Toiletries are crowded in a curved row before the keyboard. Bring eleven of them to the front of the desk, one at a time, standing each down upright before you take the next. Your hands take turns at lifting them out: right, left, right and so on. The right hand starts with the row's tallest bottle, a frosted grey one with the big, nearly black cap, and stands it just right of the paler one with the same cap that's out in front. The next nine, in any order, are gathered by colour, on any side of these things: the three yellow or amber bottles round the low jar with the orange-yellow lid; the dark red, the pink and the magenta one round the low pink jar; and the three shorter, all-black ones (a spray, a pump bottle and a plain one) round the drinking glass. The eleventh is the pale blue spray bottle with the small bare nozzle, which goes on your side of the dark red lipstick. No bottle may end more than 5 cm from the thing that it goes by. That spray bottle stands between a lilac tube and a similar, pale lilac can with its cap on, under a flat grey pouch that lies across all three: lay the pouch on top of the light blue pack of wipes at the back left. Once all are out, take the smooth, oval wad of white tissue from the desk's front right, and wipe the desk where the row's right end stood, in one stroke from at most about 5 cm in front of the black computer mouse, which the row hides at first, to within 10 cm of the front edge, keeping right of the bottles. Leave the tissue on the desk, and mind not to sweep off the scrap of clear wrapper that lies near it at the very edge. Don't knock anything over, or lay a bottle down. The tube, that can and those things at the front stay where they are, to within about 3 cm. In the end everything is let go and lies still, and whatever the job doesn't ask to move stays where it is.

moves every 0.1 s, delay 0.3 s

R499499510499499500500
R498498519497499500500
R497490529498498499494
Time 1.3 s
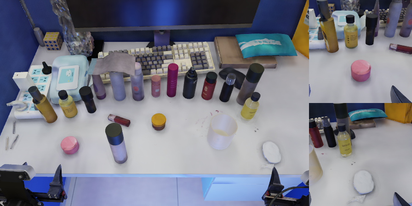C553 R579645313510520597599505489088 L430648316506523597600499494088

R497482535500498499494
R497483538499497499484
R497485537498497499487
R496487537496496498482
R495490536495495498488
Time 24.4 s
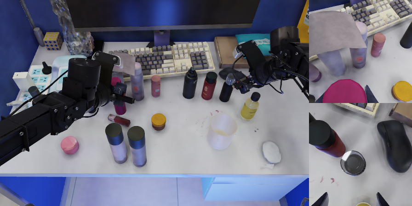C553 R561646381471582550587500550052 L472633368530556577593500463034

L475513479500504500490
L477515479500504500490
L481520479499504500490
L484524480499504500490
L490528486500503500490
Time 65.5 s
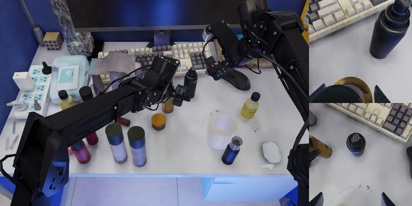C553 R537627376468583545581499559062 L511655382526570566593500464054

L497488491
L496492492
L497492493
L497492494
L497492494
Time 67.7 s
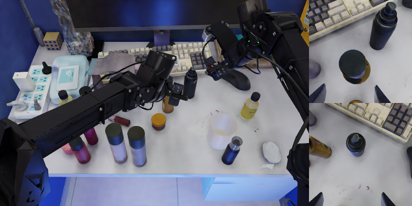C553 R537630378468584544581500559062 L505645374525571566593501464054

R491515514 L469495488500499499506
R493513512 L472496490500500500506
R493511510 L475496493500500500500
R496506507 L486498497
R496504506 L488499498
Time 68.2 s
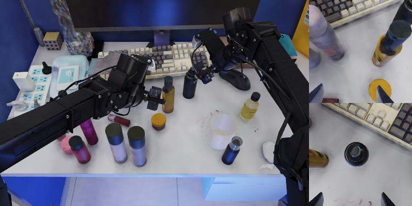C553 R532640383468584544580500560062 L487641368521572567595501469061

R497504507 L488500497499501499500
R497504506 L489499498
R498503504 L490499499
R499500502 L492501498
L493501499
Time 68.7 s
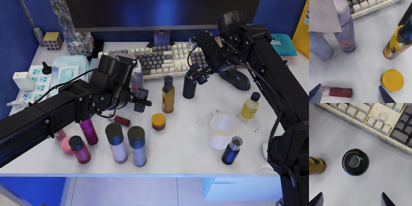C553 R530642386468584544580500560062 L481640367521572567595500470062

L495500500499501500500
L495500500
L494500499
L493500499
L496501499
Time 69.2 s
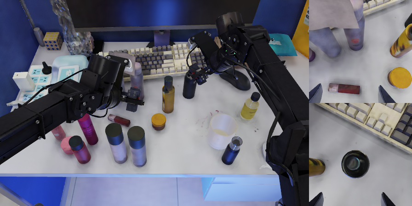C553 R530643386468584544581500559062 L477640366520572566596500470062

hold
hold
hold
hold
hold
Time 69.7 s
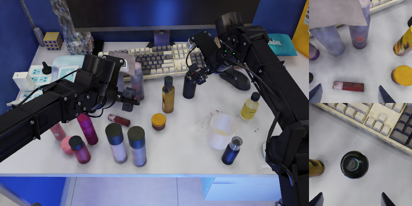C553 R530643386468584545581499559062 L475640366520572566595500470062

hold
hold
R496508505
R493518509
R489527513
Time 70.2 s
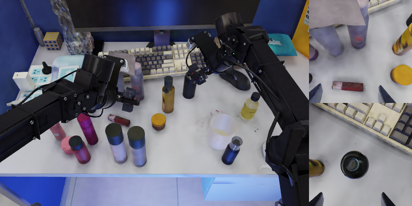C553 R530643386468584545581499559062 L475640366521572566595500469062

R489532515
R493521510
R494516509
R494515511
R495516508
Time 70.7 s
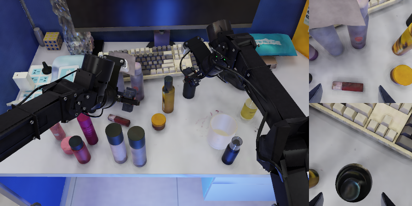C553 R526653391468584544581499559062 L475640366521572566595500469062

R496516504
R496512504
R498509502
R500508499498501499460
R501504499499501499460
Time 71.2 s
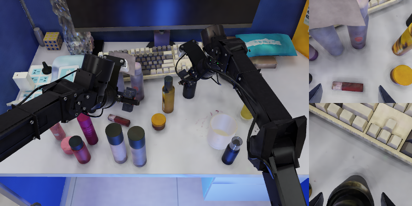C553 R524657395468583546581499559062 L475640366521572566595500469062

R500504499499500500460
R500504499499500500460
R500499499499500500460
R501494498499500500460
R502491496
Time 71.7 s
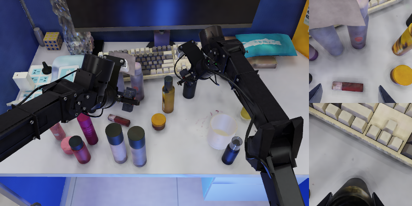C553 R523658395469583546581498558043 L475640366521572566595500469062

R502488495
R502491497
R501491500
R500491502
R500491502
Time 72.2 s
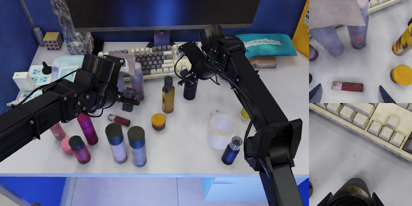C553 R524657393469585543581500558043 L475640366521572566595500469062

R500492502
R500492502
R500493502
R500495502
R500497501
hold
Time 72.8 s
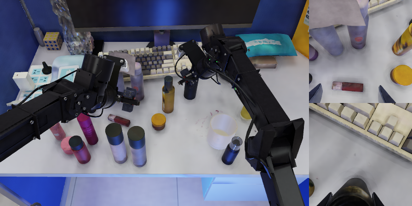C553 R524656393469584544581499558043 L475640366521572566595500469062

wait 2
R504495492500503500490
R508491485500506500490
R512486481502510500490
R514487479503512500490
R517494475502514500490
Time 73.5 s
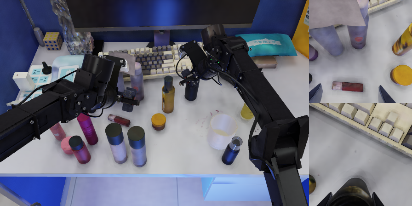C553 R526654388471585544584500555043 L475640366521572566595500469062

R518497474502515500490
R519499475502515500490 L490500501
R519500475501514500490 L481499501500499500500
R517506478501512500490 L471498500499498500500
R515511481501510499490 L467494500
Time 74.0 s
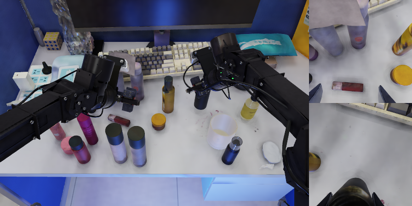C553 R534650375481584551593499537043 L474640366521573565595500469062

R510519489501507499490 L465496498499499501500
R506524496501504499490 L465498497
R502521500 L466499497498499501500
R501517502 L466499497
R501511503 L466500497498499500500
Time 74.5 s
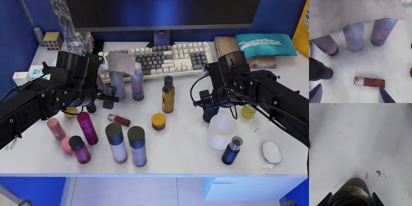C553 R539656368486584553596499527043 L458640367519573565596500473062

R501509501 L467502496498499500500
R502507500499501499516 L467504496498499501500
R502507500499501499516 L468506496498499501500
R502507500499501499513 L472509495
R502507499 L477511495499500500500
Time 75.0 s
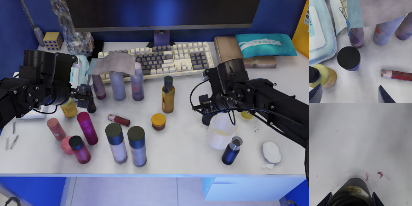C553 R538658369486583555596499527050 L439641367515575564597500477062

R503501495 L482510496499500500500
R504493492 L485508497
R504485489 L489508498
R504481489 L493507498
R503485490 L496504499
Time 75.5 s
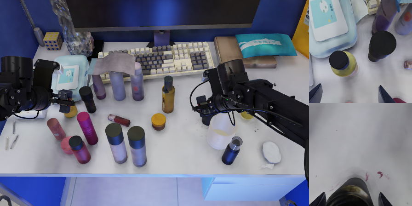C553 R539658368486583554596499526057 L429646366514577562598500479062

R503490491 L497504499
R503492492 L497503499500500499500
R502492493 L498503499
R502493493 L498503499
R502493494 L499503499
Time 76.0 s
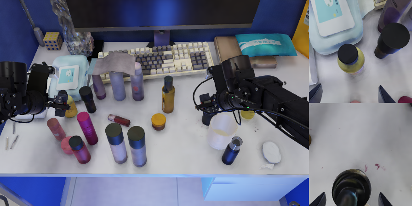C553 R540651364486583554596499526057 L427648365514577563598500478062

R502493494 L499504499
R502494495 L499503499
R501496496
R501498497
R501498498
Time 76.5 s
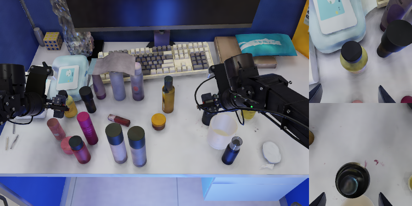C553 R540648363486583554596499526057 L425650365514577563598500479062

R501499498
R501499498
R501499498
hold
hold
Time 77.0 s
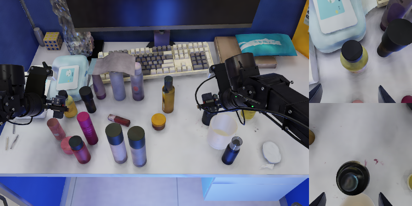C553 R540648362486583554596499526057 L425650365514577563598499479062

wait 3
R508499495502500500500 L501507507
R517498490503501501500 L502515514
R527496490506502502500 L503521521
R531495492509503502500 L504521525
R532497496510502502500 L504520525
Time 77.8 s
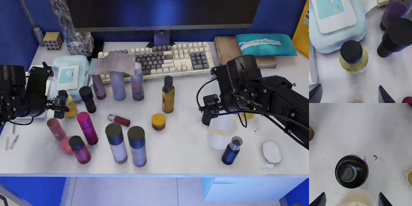C553 R544648359487583554597498525057 L425654366515577561598499478062

R532498500510502502500 L503519523
R530499504509502502500 L501512518
R528499506509502502500 L500507514
R523500508508500502500 L499502509501498501460
R520500508507500502500 L499499505501498501460
